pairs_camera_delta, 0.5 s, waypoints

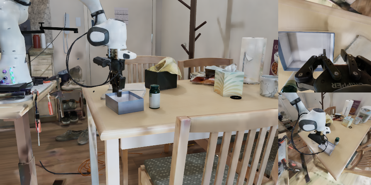R -107 4 1287, -2 97 25, -47 -23 85, 50. Camera 382, 0 -97 -25

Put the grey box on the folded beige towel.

position x=+6 y=+12 z=+5 rotation rx=+0.6 ry=+0.3 rz=-1.5 grip=-1
